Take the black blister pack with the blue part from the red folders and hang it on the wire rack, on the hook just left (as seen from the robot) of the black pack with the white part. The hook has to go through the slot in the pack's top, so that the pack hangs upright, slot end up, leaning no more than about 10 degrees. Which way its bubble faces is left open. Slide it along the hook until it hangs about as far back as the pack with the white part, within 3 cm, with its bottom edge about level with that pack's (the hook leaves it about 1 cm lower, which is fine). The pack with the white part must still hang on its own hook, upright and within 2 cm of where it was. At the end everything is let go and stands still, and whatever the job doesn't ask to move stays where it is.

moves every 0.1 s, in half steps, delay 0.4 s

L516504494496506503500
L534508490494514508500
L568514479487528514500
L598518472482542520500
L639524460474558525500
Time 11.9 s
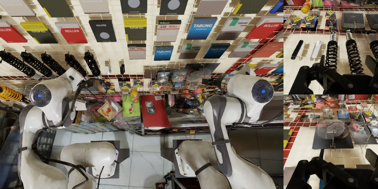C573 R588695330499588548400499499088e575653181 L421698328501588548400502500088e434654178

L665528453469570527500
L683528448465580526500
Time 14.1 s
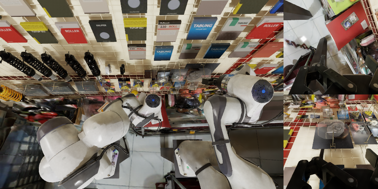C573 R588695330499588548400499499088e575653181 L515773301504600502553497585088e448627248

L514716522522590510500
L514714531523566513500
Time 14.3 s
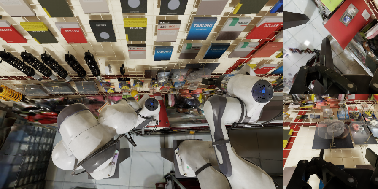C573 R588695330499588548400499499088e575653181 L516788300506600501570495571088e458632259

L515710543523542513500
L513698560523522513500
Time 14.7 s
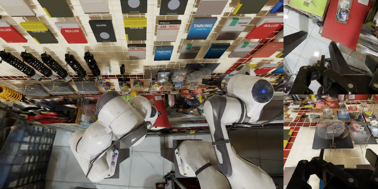C573 R588695330499588548400499499088e575653181 L516817300505600507593493536088e484652274

L512642613522502509500
L514612613521500508500
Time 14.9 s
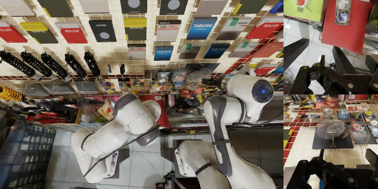C573 R588695330499588548400499499088e575653181 L516831302503599511596495526088e496666274

L511590605518498509500
L509566587514498507500
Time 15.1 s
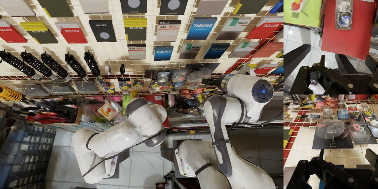C573 R588695330499588548400499499088e575653181 L516845306499599515597497523088e504680274

L509550569511498505500
L507534550507496503500
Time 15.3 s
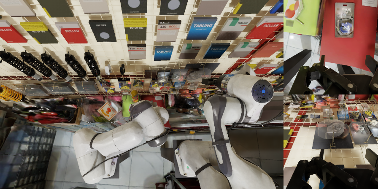C573 R588695330499588548400499499088e575653181 L516855314497598519598498521088e507692274

L504524538505496503500
L501514525504496502500
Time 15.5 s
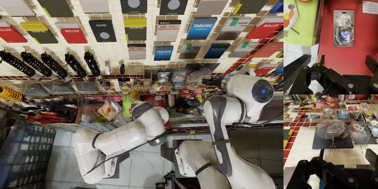C573 R588695330499588548400499499088e575653181 L517862321496597523598499521088e508700275

L498506517
L497502512
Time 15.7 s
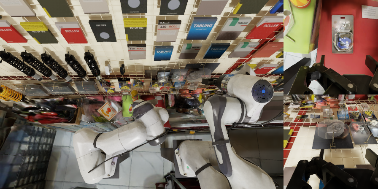C573 R588695330499588548400499499088e575653181 L518866325495597525598500521088e509704276

L497500510
L497500510
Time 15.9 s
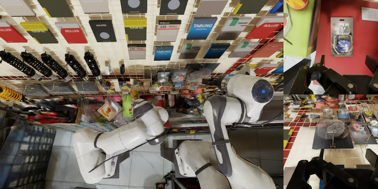C573 R588695330499588548400499499088e575653181 L518867327494597525598500521088e508706276

L496500509
L496500509
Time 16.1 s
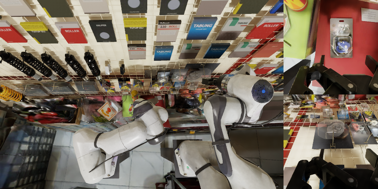C573 R588695330499588548400499499088e575653181 L518868328494597526598500521088e508707277

L496500509
L496500509
L496500509
L497500507
L497500505
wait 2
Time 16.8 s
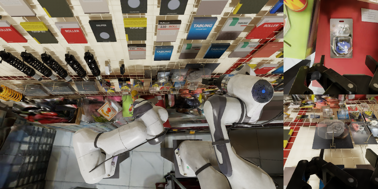C573 R588695330499588548400499499088e575653181 L518868328494596526598500521088e508707277

hold
L505528504
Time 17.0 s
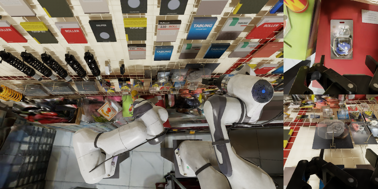C573 R588695330499588548400499499088e575653181 L518868329494596526598500522088e508707277

L509556509
L511574514504502502500
L510582516
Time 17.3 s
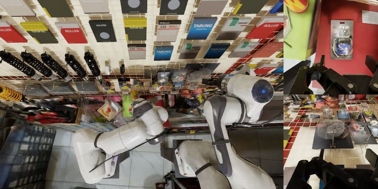C573 R588695330499588548400499499088e575653181 L518868329494596526598500522088e508707277

L508576515
L507554512
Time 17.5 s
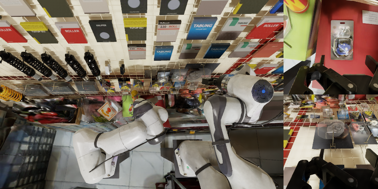C573 R588695330499588548400499499088e575653181 L518869330493596526597501522088e508709277

L506540514
L506530514
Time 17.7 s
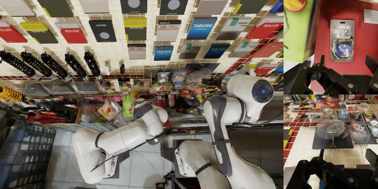C573 R588695330499588548400499499088e575653181 L518874330492596526597501522088e508713277

L504526515
L503524512
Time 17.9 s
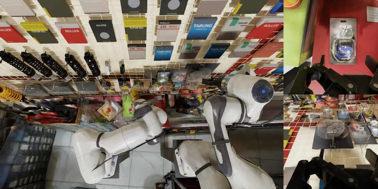C573 R588695330499588548400499499088e575653181 L518879331492596527598502522088e507719277

L499524511
L499524511
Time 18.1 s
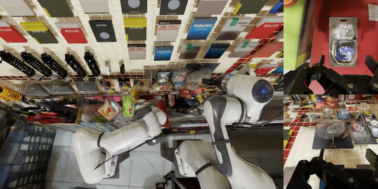C573 R588695330499588548400499499088e575653181 L519882331493596528598501521088e507722276

L499522511
L499522511
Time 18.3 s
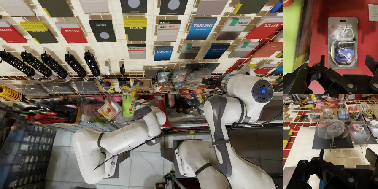C573 R588695330499588548400499499088e575653181 L519884332492596528598502521088e506724276

L500516509499500497460
L499510506499500497460
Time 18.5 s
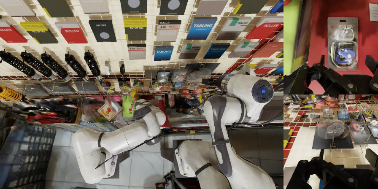C573 R588695330499588548400499499088e575653181 L519886333492596528598502521088e506726277

L500506504499500497460
L501502503499500497460
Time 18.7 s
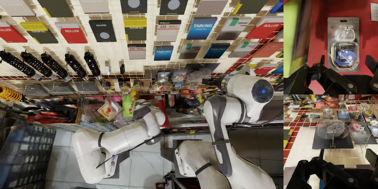C573 R588695330499588548400499499088e575653181 L519887333492596528598502521088e505727277

L501502503499500497460
L501502503499500497460
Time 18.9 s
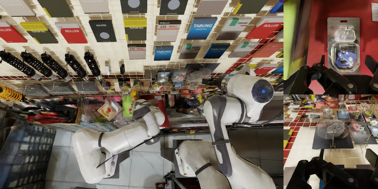C573 R588695330499588548400499499088e575653181 L519888334493596528598501521079e505728277

L501502503499500497460
hold
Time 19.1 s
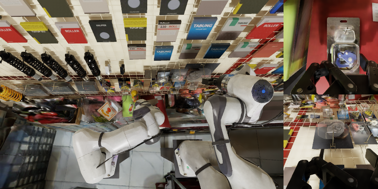C573 R588695330499588548400499499088e575653181 L519888334493596528598501521062e505729277

hold
hold
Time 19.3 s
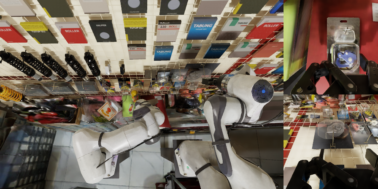C573 R588695330499588548400499499088e575653181 L519888334493596528598501521062e505729277

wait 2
L502500496
L503500495
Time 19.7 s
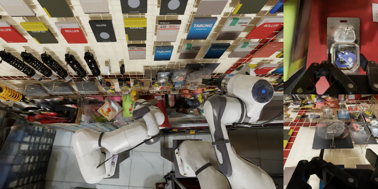C573 R588695330499588548400499499088e575653181 L519888334493596528598501521062e504729278

L503500495
L503500495
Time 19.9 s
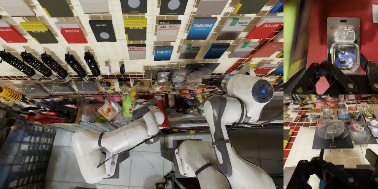C573 R588695330499588548400499499088e575653181 L518888335493596528598501522062e504729278

L503500495
L503500495
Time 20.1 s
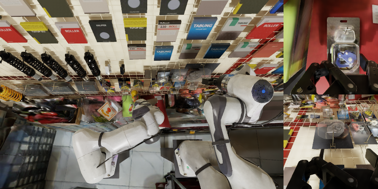C573 R588695330499588548400499499088e575653181 L518888335493596528598500522062e504729278

L503500495
L503484490
L502468487
L502436472
L496406458497502501490
L488362432493504501490
L482326409489506504490
L472302393485506504490
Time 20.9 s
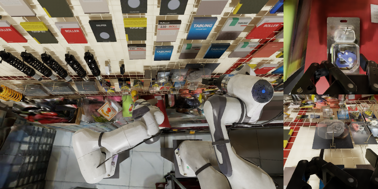C573 R588695330499588548400499499088e575653181 L520888334495596528598499522062e504729278

L461290383482506505490
L452284384479508507490
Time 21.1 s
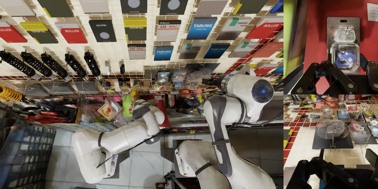C573 R588695330499588548400499499088e575653181 L521885332498596528598496520062e505725278

L444284386476508508490
L442282394475510510490
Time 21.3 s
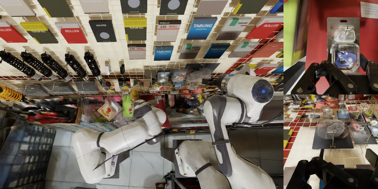C573 R588695330499588548400499499088e575653181 L522877328500596527598495518062e507717277

L440282402474510512490
L441280414474512516490
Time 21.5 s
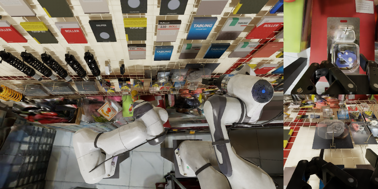C573 R588695330499588548400499499088e575653181 L522865321501597523599495516062e508704276

L443278424476512517490
L448276437482514523490
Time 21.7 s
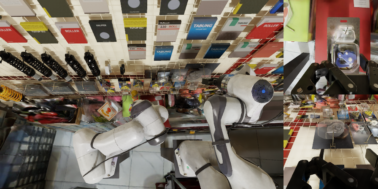C573 R588695330499588548400499499088e575653181 L520852314501598518599496514062e506689276

L451274450490514526490
L456276468507518532490
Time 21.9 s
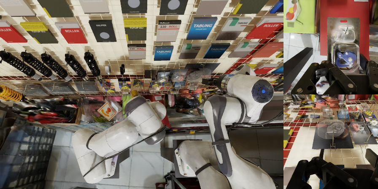C573 R588695330499588548400499499088e575653181 L518839308499599512599499512062e500674276

L460280481519522534490
L470306499538526532490
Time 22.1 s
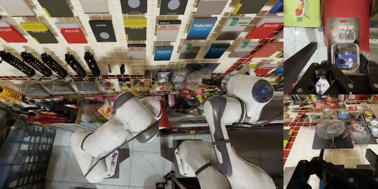C573 R588695330499588548400499499088e575653181 L517826303495600506599504509062e490660277

L478332509551526527490
L482370518563524517490
